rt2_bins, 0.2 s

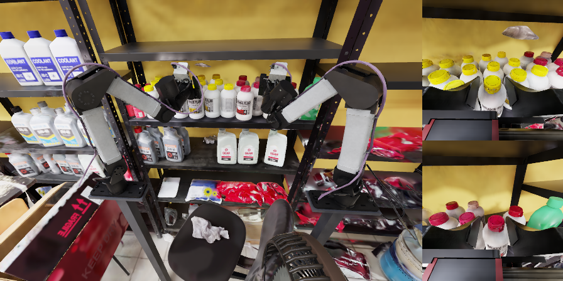R 394 -206 160, 92 -27 29, -27 -96 -3, 63. L 396 154 156, 94 -24 24, -25 -97 1, 64. Camera -416 -8 443, 80 9 -59, 9 -100 -3

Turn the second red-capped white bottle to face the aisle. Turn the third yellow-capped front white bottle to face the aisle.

0 128 128 128 129 128 128 66 128 128 130 127 128 128 67
